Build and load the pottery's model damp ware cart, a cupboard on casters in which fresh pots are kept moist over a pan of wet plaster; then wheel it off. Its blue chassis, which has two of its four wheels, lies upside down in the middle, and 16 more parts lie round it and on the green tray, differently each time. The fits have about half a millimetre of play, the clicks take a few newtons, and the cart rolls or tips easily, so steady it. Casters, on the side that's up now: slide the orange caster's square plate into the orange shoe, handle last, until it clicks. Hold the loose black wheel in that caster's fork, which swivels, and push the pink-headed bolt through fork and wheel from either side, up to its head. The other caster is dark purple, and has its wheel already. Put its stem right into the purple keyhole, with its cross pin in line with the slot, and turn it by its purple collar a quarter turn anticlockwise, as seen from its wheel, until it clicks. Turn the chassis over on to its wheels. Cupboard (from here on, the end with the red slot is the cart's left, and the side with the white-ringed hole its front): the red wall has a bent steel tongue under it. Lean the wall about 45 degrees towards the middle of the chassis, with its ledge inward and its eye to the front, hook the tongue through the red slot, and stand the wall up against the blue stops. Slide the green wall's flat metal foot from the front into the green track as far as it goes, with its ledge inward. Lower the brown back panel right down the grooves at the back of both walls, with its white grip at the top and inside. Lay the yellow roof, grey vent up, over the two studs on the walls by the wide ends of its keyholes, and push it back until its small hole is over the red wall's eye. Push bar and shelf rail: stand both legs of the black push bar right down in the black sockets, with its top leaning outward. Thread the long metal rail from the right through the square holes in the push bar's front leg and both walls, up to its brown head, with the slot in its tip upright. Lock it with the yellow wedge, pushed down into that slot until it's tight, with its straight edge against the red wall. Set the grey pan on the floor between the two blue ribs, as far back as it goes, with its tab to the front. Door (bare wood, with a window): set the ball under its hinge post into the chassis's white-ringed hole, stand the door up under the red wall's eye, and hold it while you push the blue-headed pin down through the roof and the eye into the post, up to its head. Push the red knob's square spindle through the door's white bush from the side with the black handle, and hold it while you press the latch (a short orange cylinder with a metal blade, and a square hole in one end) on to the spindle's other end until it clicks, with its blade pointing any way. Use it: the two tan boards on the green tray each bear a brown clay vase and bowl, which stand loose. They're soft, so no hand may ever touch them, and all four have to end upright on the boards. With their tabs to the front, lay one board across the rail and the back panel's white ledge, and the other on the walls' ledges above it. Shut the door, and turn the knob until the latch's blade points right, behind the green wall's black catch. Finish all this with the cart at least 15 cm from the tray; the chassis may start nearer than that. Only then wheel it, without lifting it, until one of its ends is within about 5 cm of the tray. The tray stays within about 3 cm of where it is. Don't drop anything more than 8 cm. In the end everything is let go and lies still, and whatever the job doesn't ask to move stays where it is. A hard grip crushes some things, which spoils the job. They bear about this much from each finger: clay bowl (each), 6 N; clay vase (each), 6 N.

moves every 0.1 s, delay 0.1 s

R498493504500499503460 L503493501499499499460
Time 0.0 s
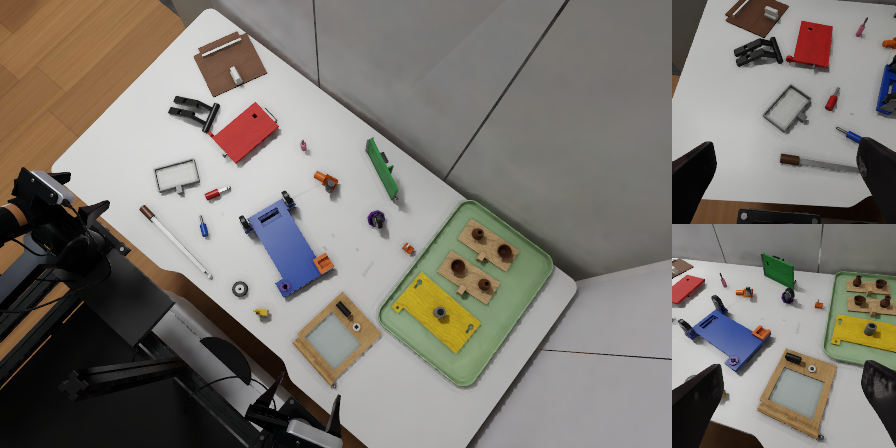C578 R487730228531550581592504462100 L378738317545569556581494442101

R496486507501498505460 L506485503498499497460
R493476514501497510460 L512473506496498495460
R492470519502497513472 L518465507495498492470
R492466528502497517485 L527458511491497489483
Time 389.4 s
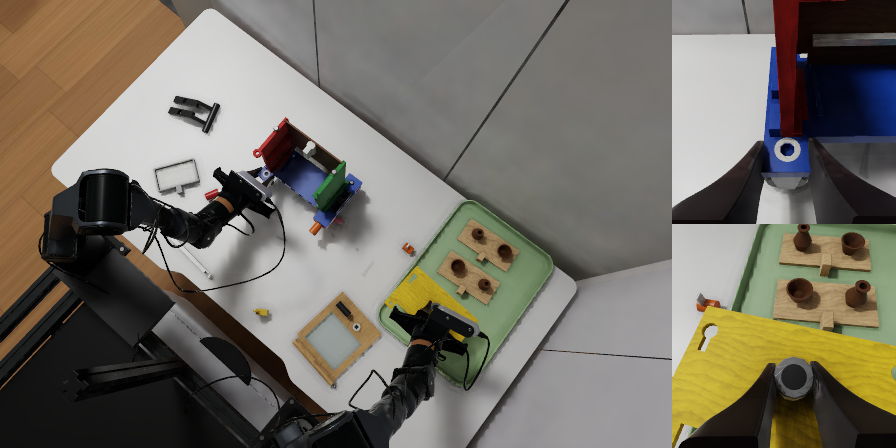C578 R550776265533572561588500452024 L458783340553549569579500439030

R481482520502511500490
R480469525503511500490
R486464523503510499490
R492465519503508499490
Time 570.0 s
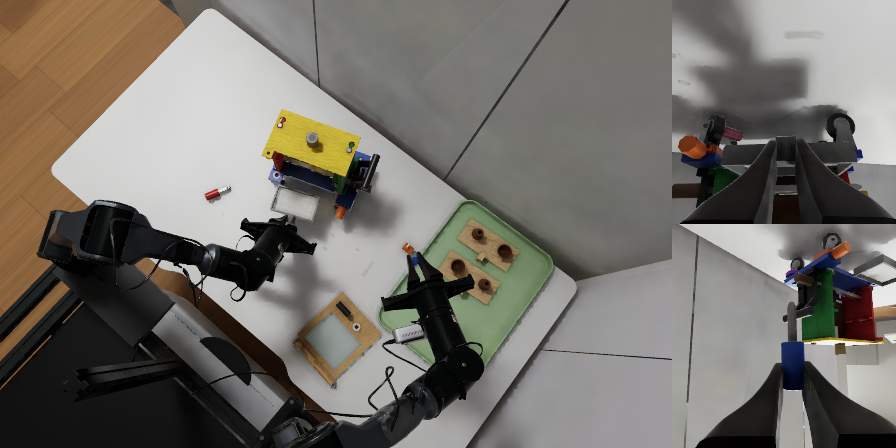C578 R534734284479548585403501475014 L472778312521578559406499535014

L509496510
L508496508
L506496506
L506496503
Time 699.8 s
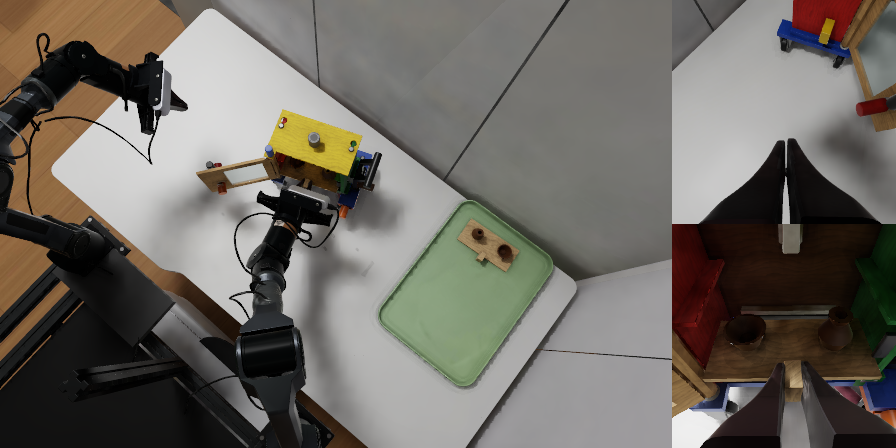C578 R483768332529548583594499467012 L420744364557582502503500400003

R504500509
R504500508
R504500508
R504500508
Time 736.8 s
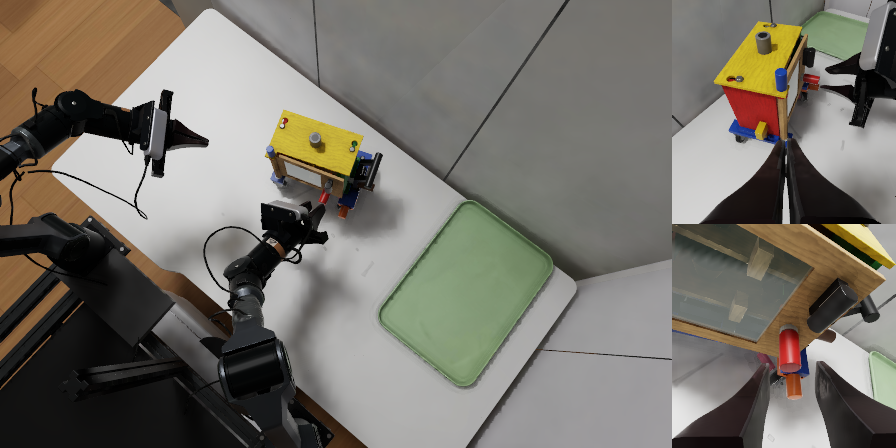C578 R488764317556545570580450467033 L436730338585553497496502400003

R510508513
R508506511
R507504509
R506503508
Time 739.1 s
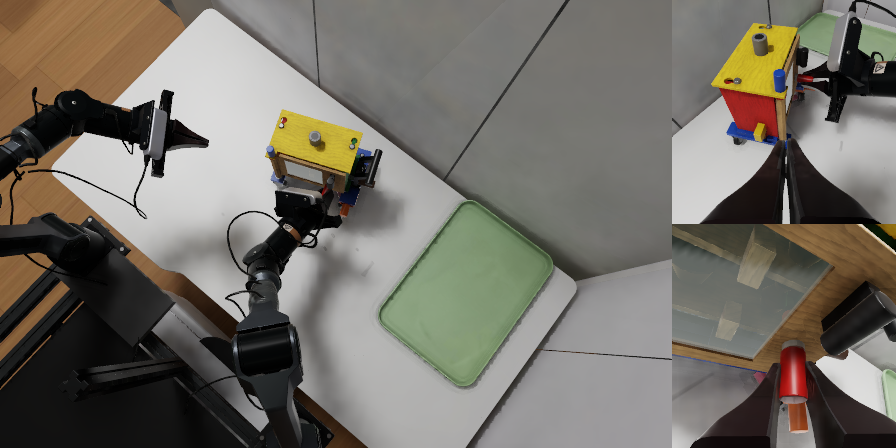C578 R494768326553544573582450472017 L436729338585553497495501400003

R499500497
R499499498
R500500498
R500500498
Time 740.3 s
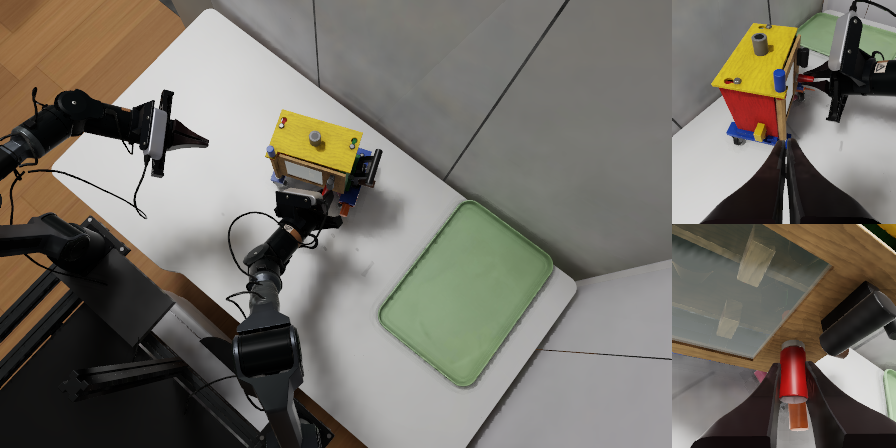C578 R493768325552545573582450472017 L436729338585553497495501400003

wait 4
R501500501
hold
R500500501500499500490
R500500501
R500500502
hold
hold
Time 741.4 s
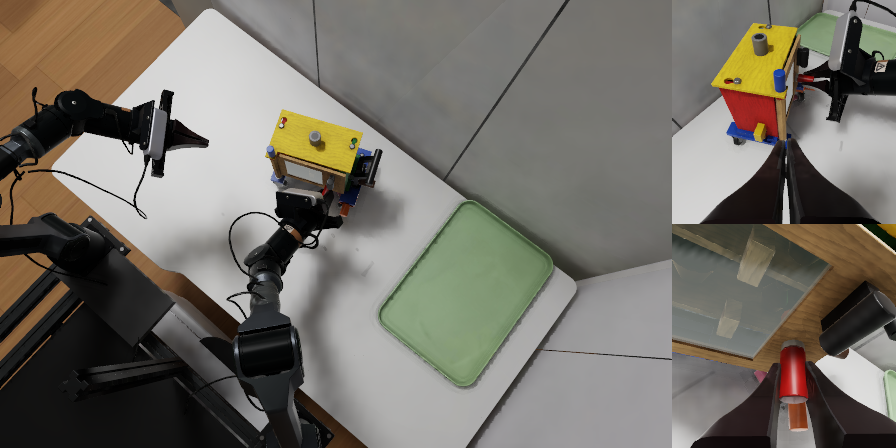C578 R494768325551545573582450473017 L436729338585553497495501400003

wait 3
R500500501502499505490
R500500501503499509490
R500500501504499513490
R499500500505499514490
R499500500505499515490
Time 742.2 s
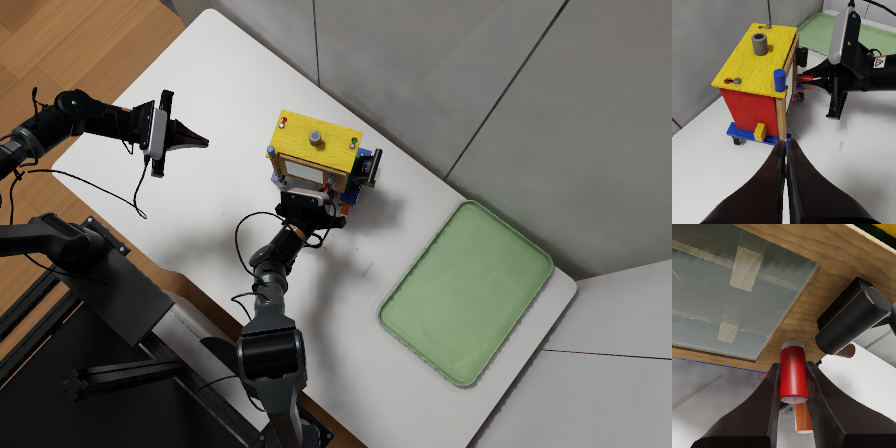C578 R494768326547547575586458472017 L436729338585553497495501400003

R499501500505499516490
R499500500505499516490
R499500500505499516490
R498501499505499515490
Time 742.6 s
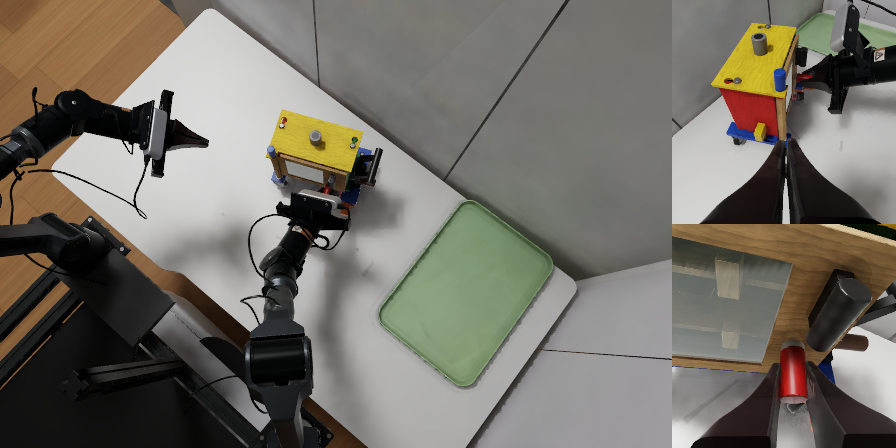C578 R494768326537551578593477471017 L436729338585553497495501400003

R498500499505500515490
R498500500505500514490
R498501500504500513490
R498500499503499509490
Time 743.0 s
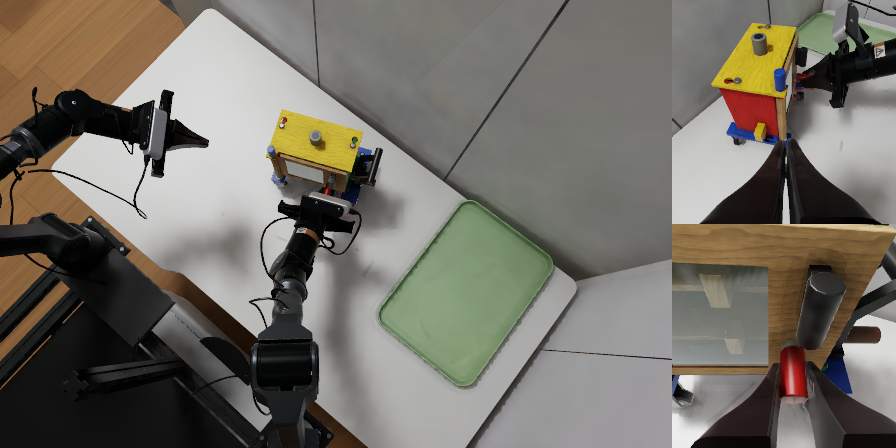C578 R494768326530552580595493470017 L436729338585553497495501400003

R498500499501499505490
hold
hold
hold
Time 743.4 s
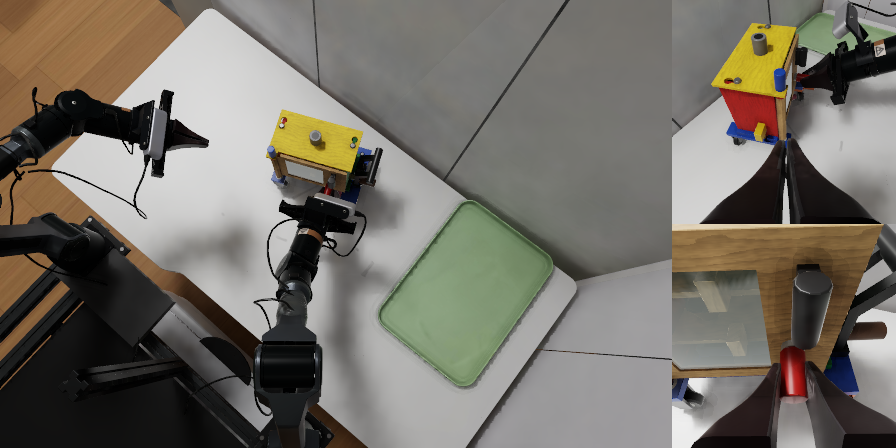C578 R494768326525552582595501470017 L436729338585553497495501400003

hold
R500500499502500505490
R500500500504500510490
R499500501505499515490
R499500501505499517490
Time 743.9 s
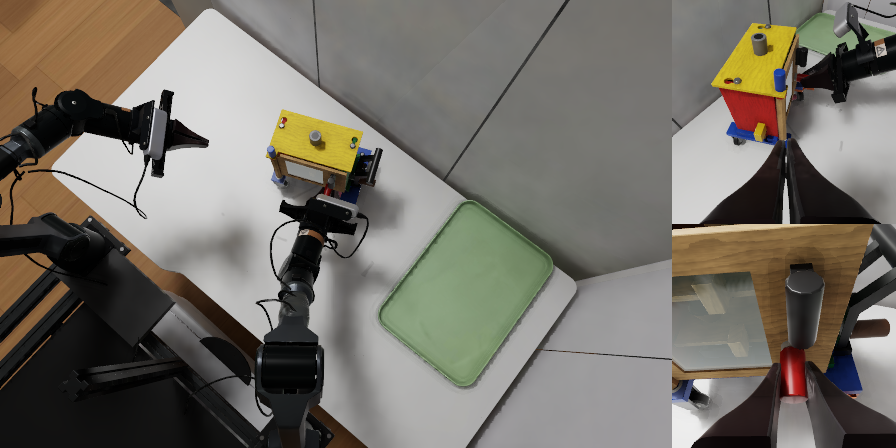C578 R494768326522552583595508470017 L436729338585553497495501400003

R498500500505499518490
R498499500506499519490
R498499501506499519490
R498499501506499519490
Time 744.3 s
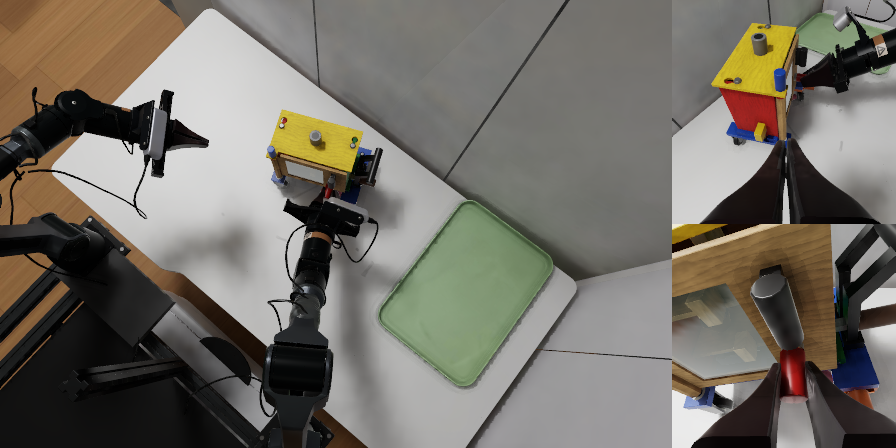C578 R494768326511550586591529471017 L436729338585553497495501400003

R498499501506499519490
R499499502507499519490
R499499502507499519490
R499499502507499519490
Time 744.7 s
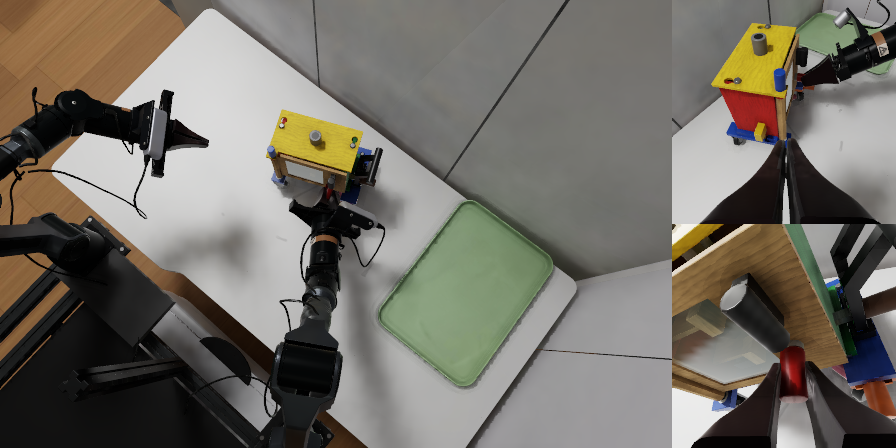C578 R494767326502548588584546473017 L436729338585553497495501400003

R499499502507499519490
R499499502507499519490
R498499501507499519490
R498499501507500519490
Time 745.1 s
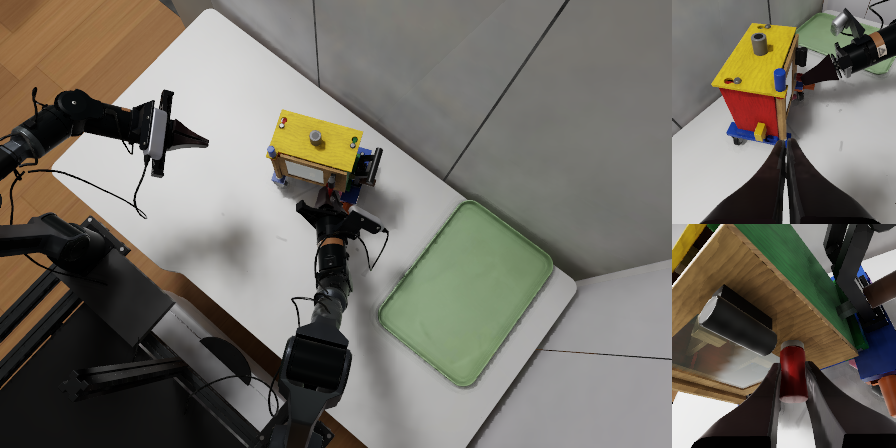C578 R494767326492541591571566477017 L436729338585553497495501400003

R499499501507500519490
R499499501507499519490
R499499501507499518490
R498499501507499517490
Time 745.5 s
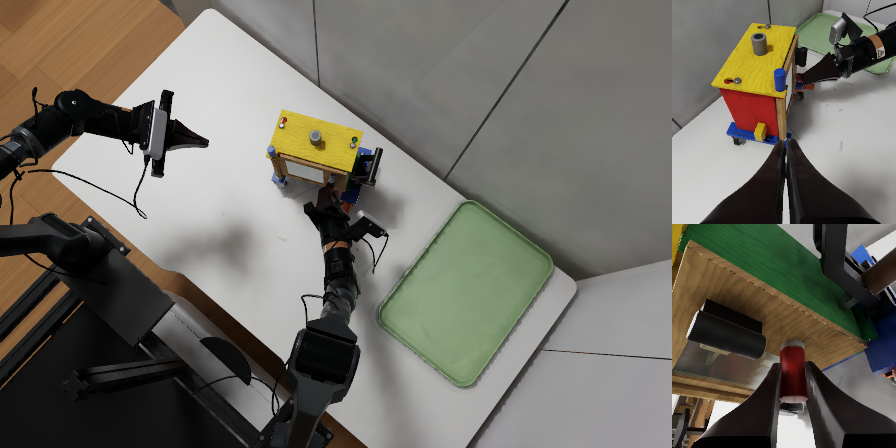C578 R494767326485533593556581481017 L436729338585553497495501400003

R499499501505500511490
R499499501503500506490
hold
hold
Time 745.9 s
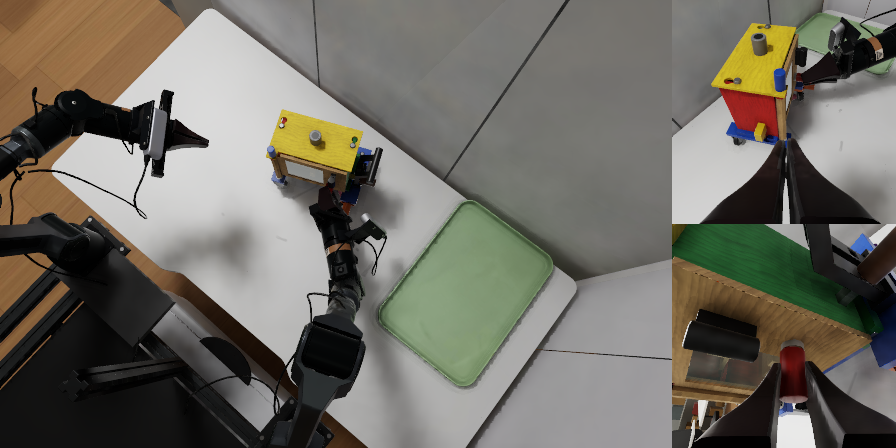C578 R494767326482527594546587484017 L436729338585553497495501400003

hold
R499499501502499501517
R499499501501499500517
R499499501501500500513
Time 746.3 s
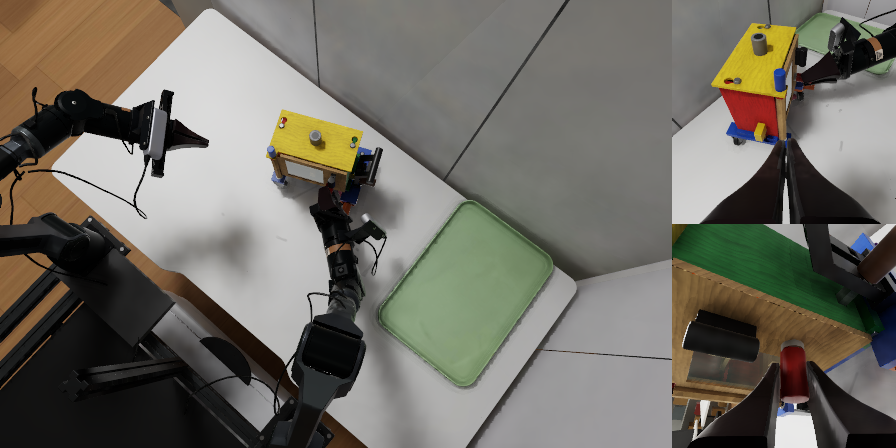C578 R493767326481527595546588484025 L436729338585553497495501400003

hold
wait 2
R502498493
R504497486
R509493478500501497500
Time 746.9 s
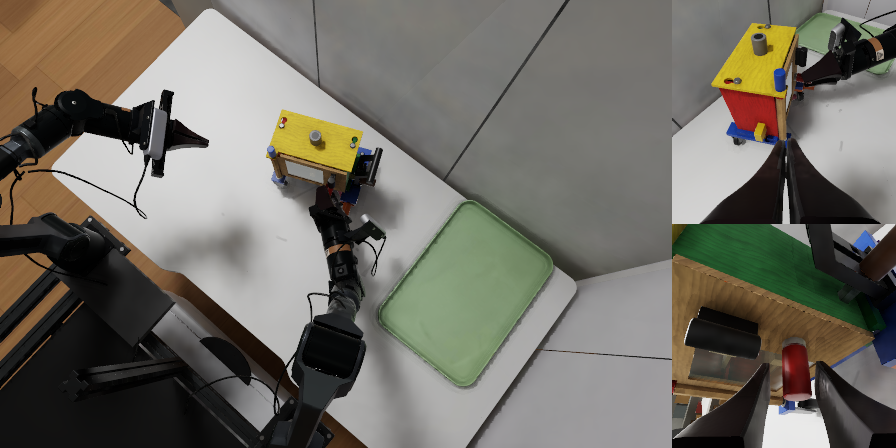C578 R493767325481526595545588485032 L436729338585553497495501400003

R513486473500501495500
R522479477500502488500
R528476482499503482500
R533477489498503478500
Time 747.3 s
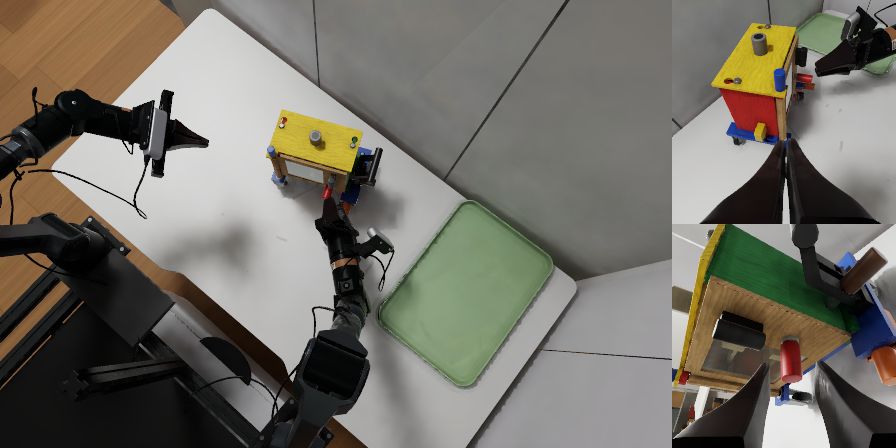C578 R499762318485527595550585484032 L436729338585553497495501400003

R535480493497504476500
R532484498497504478500
R529485503498504480500
R525486505498503484500
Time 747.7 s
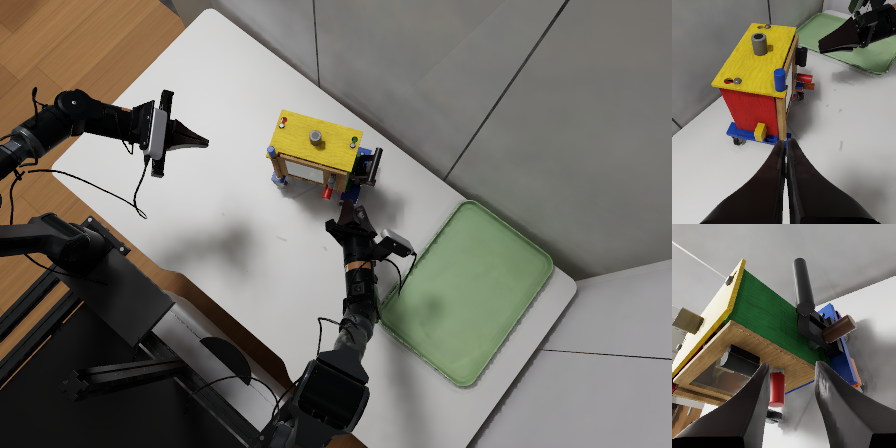C578 R509756316496531595568571480032 L436729338585553497495501400003

R518491509499502489500
R513495511499502493500
R509497512500501495500
R508501510499501497500
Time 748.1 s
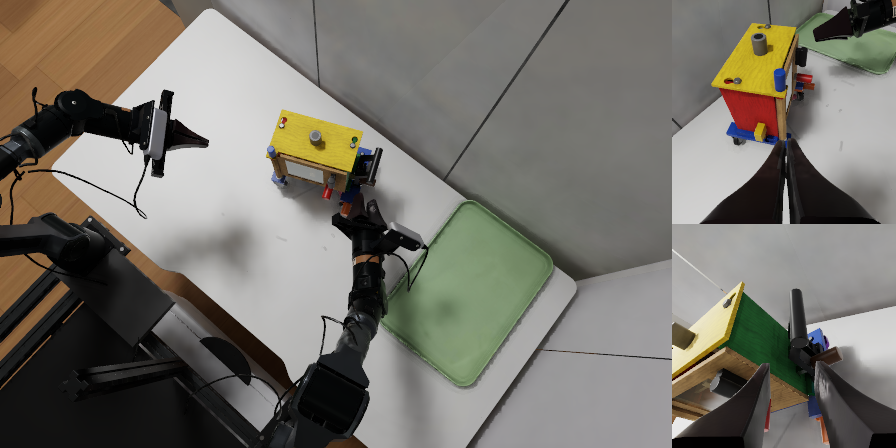C578 R514753318501532595575562478032 L436729338585553497495501400003

R506503509
R505503509
R503503509
R502503509
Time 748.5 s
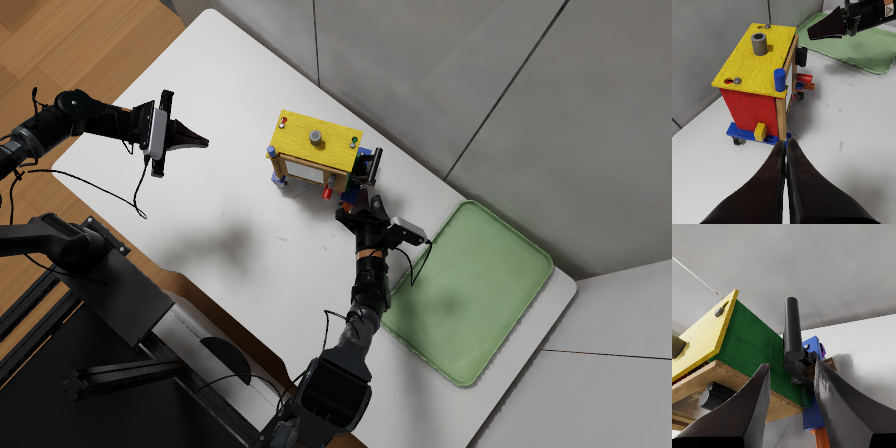C578 R516754321502532595576561478032 L436729338585553497495501400003

R501502507
R501501505
R501501503
R500501502
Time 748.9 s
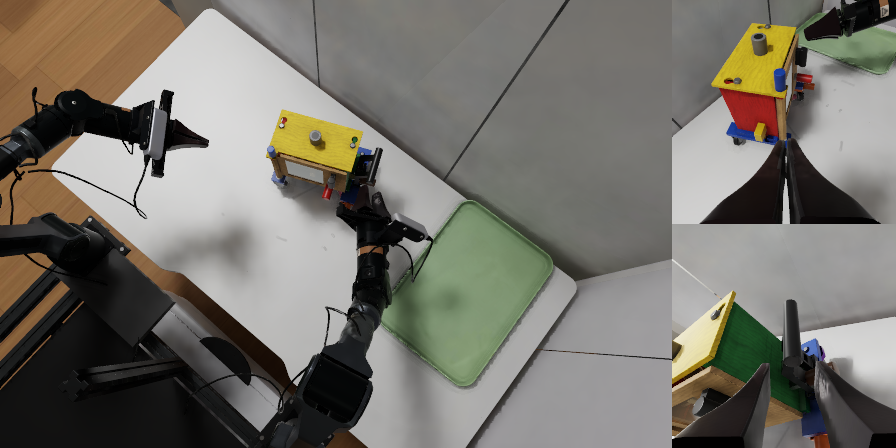C578 R516754322502532595577560478032 L436729338585553497495501400003

R500501502
R500501502
R500501502
R500501502
R500501502
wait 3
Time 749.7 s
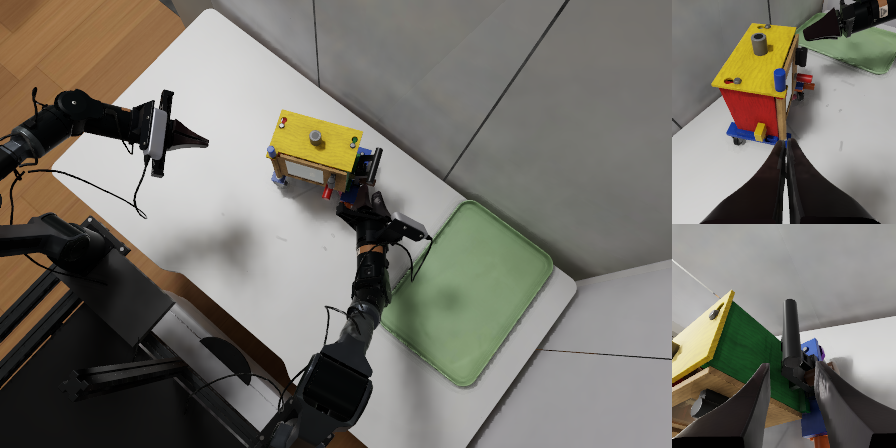C578 R516755323502533594577560477032 L436729338585553497495501400002

hold
hold
R500502507
R501504512
R501504511
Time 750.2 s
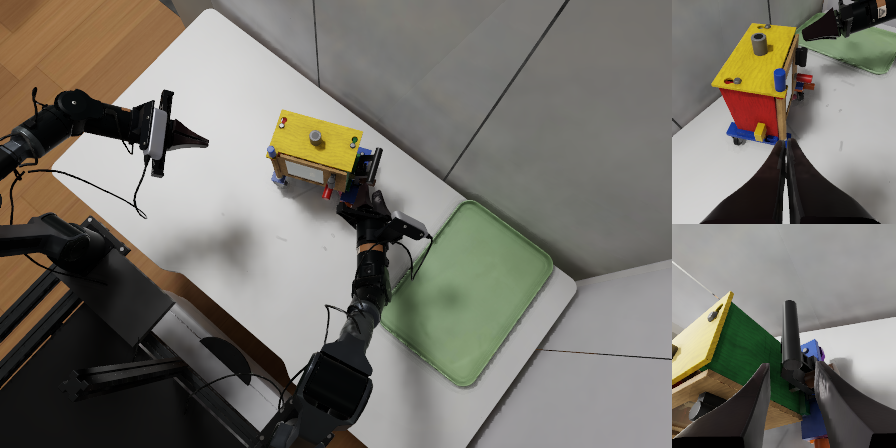C578 R517755324502533594577560477032 L436729338585553497495501400002

R501504510500500501500
R501503510
R500503510
R500503509
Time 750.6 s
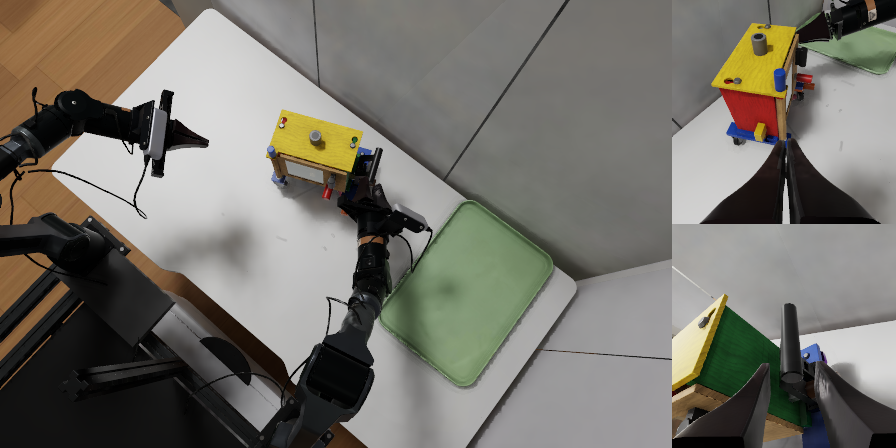C578 R517756328502533594576561477032 L436729338585553497495501400002

R500502508
R501502508
R500502508
R500502506
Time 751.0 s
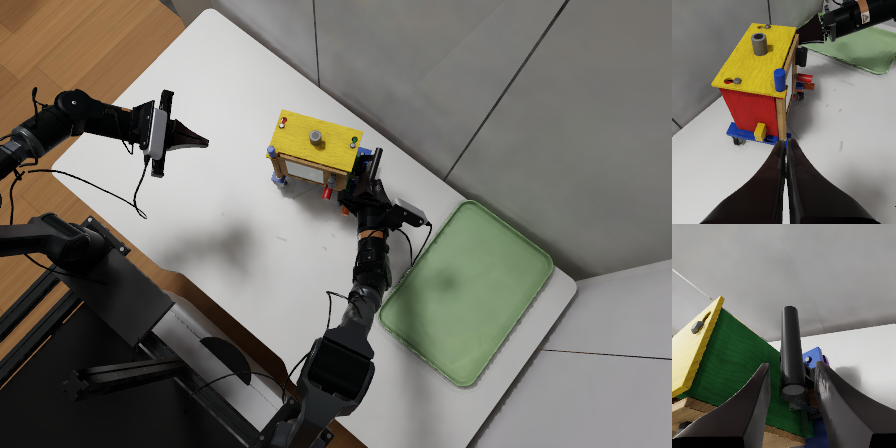C578 R517757330502533594576561477032 L436729338585553497495501400002

R500501503
hold
R500499500501501500467
R500499500501501500467
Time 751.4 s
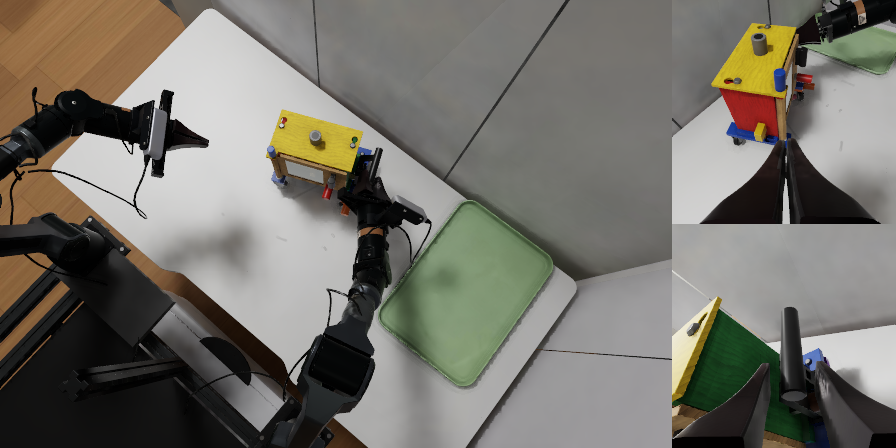C578 R517758332502533594576561477025 L436729338585553497495501400002

R500500500500500500482
R499500499500499500485
R499500499500499500485
R500499499500500500485
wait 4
R502500497
R504500495500502500490
R507500492500503500490
R508500490500504500490
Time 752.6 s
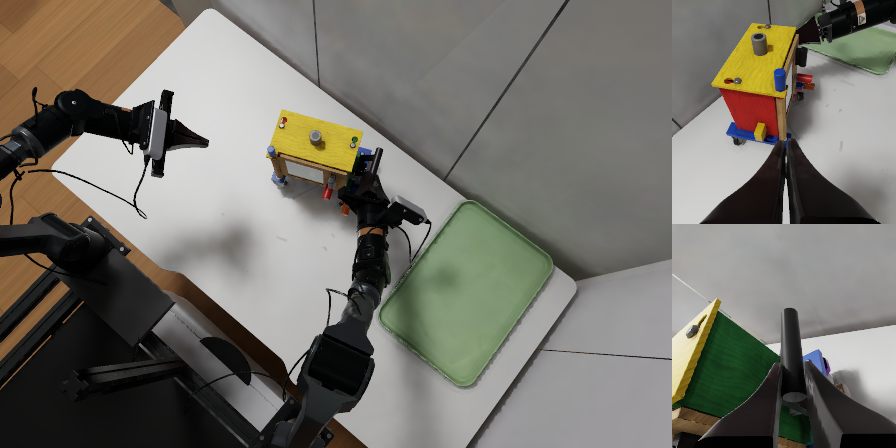C578 R517758332503533594575561476016 L436729338585553497495501400002

R510500487500505500490
R512501485500506500490
R515501483500507500490
R518501481500507500490
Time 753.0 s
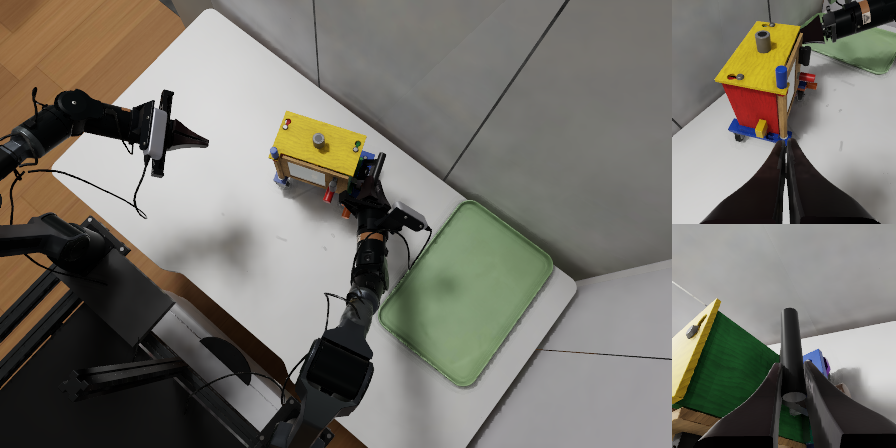C578 R519758329507533594574561473016 L436729338585553497495501400002

R519501479500508500490
R519501478500508500490
R518501478500508500490
R518501478500507500490
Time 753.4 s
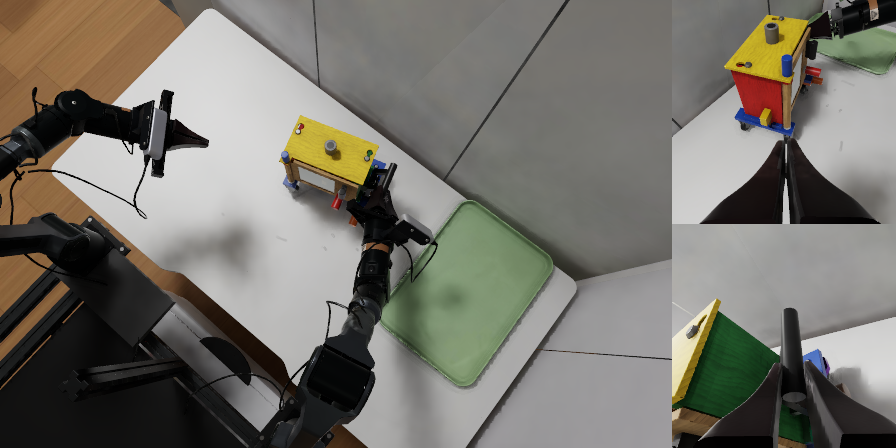C578 R524758323514533593572561468016 L436729338585553497495501400002

R518501479500507500490
R518501478500507500490
R517501478500507500490
R518501478500506500490
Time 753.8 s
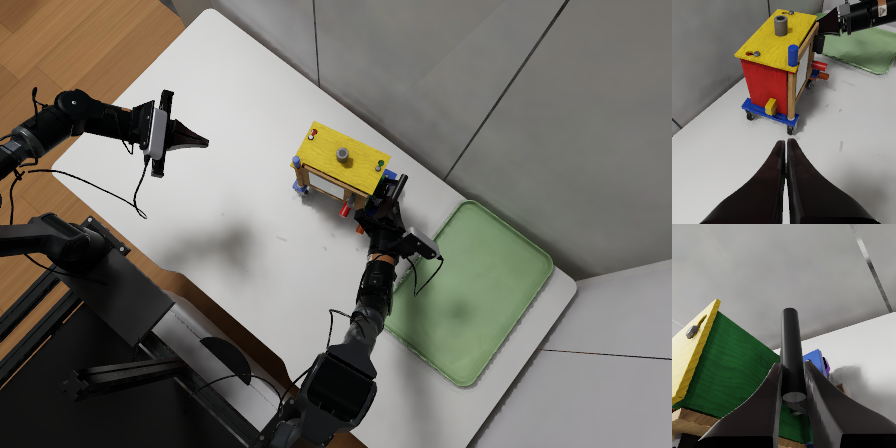C578 R528758317520533592570561463016 L436729338585553497495501400002

R518501478500506500490
R518501478500506500490
R517501478500506500490
R517501478500506500490
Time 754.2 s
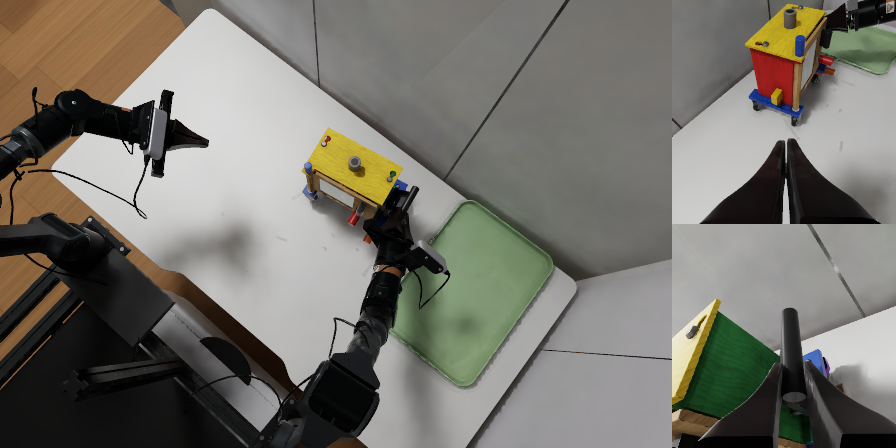C578 R533758311525533591567561459016 L436729338585553497495501400002

R517501478500505500490
R517501478500505500490
R517501479500505500490
R516501480501505500490
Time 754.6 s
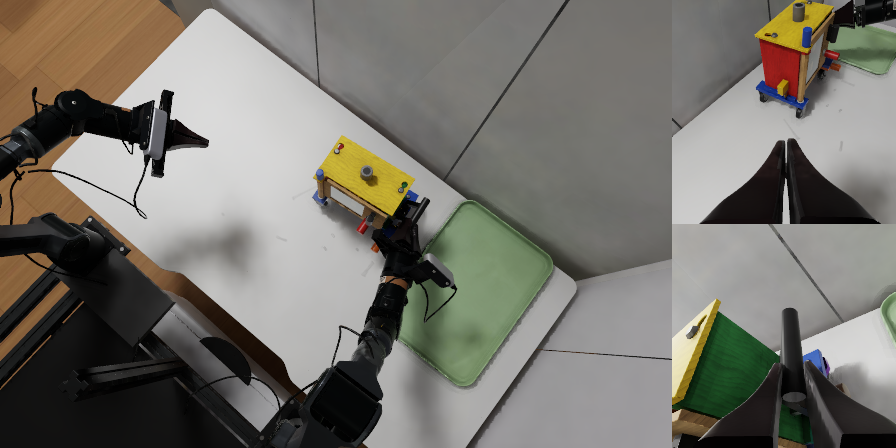C578 R537758306529533590566561456016 L436729338585553497495501400002

R511501485500503500490
R510501486500503500490
R509501487
R509501488
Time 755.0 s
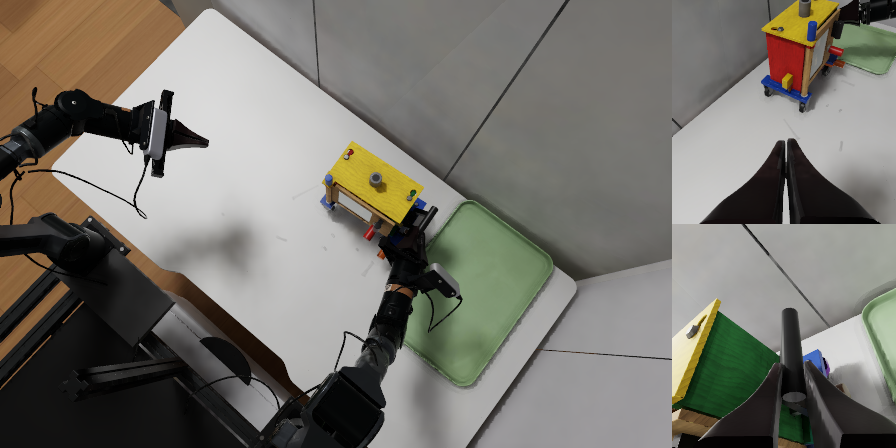C578 R541758301533533589564561454016 L436729338585553497495501400002

R508501489500502500490
R507501490
R506501491500502500490
R506501490
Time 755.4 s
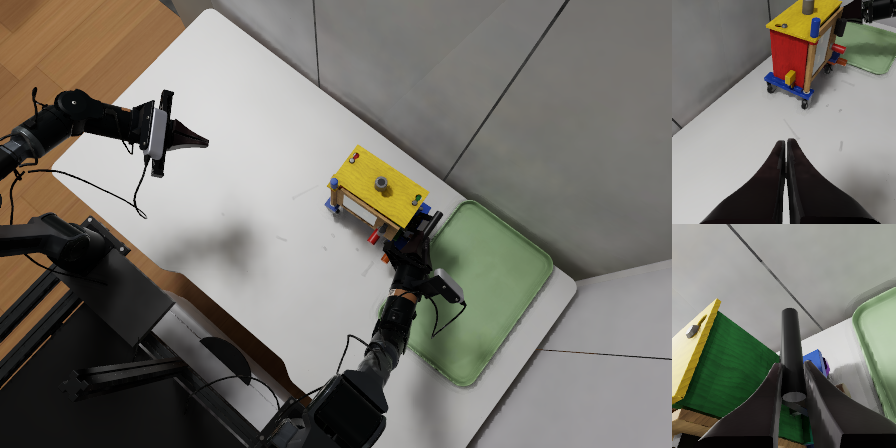C578 R544758299534533588563561453016 L436729338585553497495501400002

R506501490500502500490
R505501491
R503501494
R502501495
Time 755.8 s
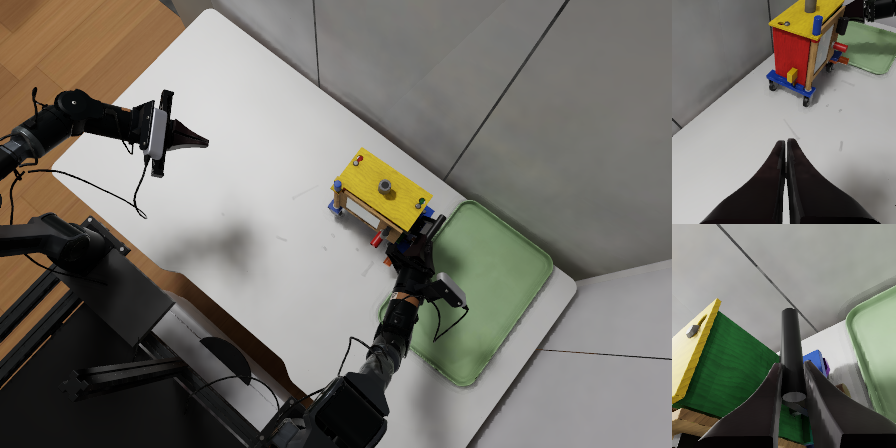C578 R545758297535533588563561452016 L436729338585553497495501400002

R501501496
R501501496
R501501496
R501501496
R501501496
R501500496
R501500497
R500501498
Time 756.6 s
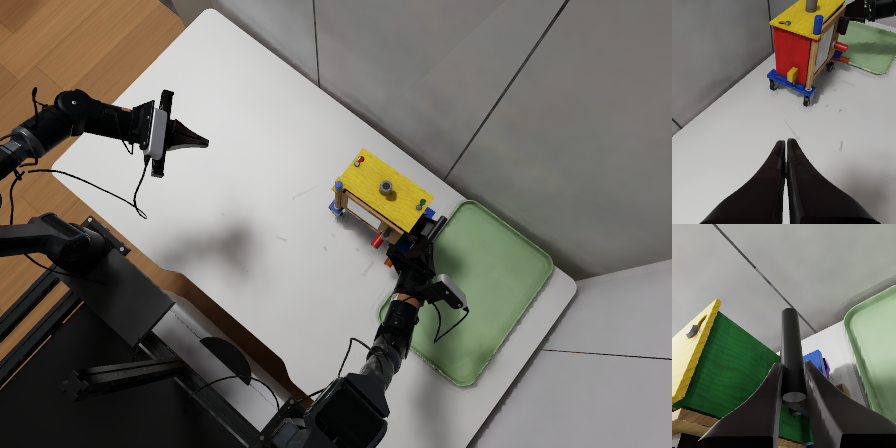C578 R545758297536533588563561452016 L436729338585553497495501400002

hold
hold
R500500499500500501519
R500501499500500501519
R500501499500500501515
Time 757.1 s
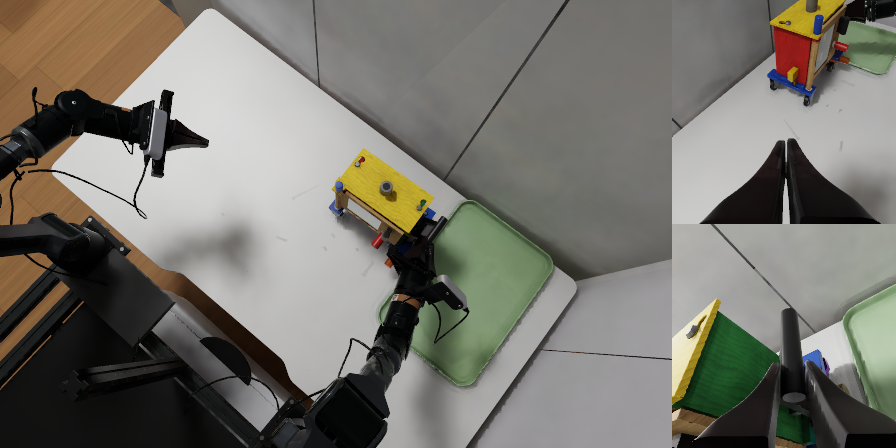C578 R545758296536533587562561451025 L436729338585553497495501400002

hold
hold
hold
hold
R496498494
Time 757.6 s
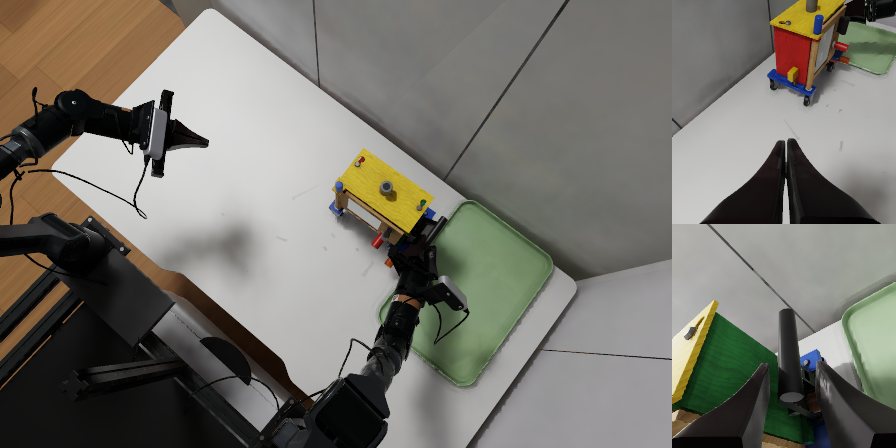C578 R546758296536533587562562451033 L436729338585553497495501400002

R494495487
R490491478
R487487472500500498500
R481484470497497494500
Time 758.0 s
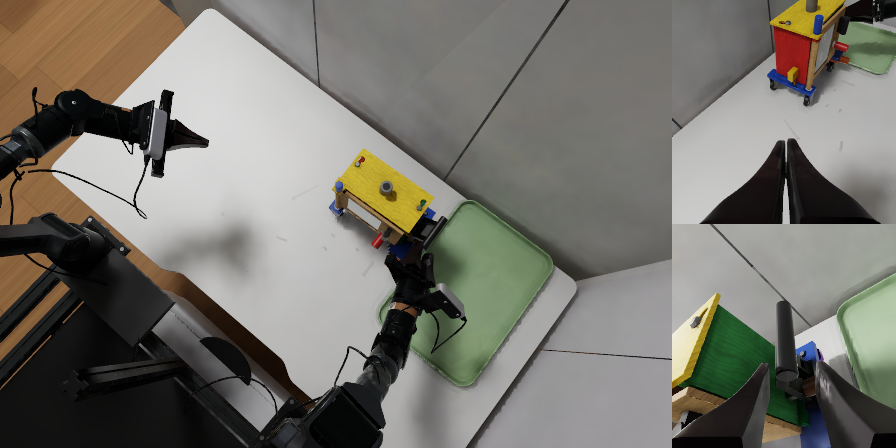C578 R543757291536534587561561450033 L436729338585553497495501400002

R476483470495495491500
R481487479495495491500
R480491483491493489500
R480493486489492487500
